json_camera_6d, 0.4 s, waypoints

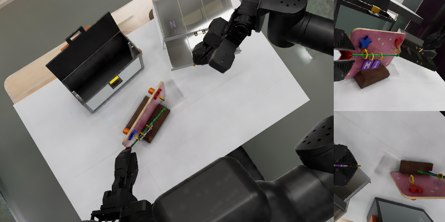R 92 -150 1247, -35 30 89, -86 -48 -17, 3. L -107 125 1218, 10 -80 59, 50 55 66, 18. Camera 1338, 0 -16 -99
{"right": {"position": [0.092, -0.150, 1.247], "rotation": [-0.376, 0.825, -0.423, -0.860, -0.481, -0.173], "gripper": 0.003}, "left": {"position": [-0.107, 0.125, 1.218], "rotation": [0.859, -0.226, -0.459, 0.502, 0.553, 0.665], "gripper": 0.018}}

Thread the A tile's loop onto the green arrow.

{"right": {"position": [0.087, -0.121, 1.237], "rotation": [-0.525, 0.663, -0.533, -0.680, -0.704, -0.206], "gripper": 0.000}, "left": {"position": [-0.107, 0.125, 1.219], "rotation": [0.858, -0.231, -0.459, 0.505, 0.546, 0.669], "gripper": 0.000}}
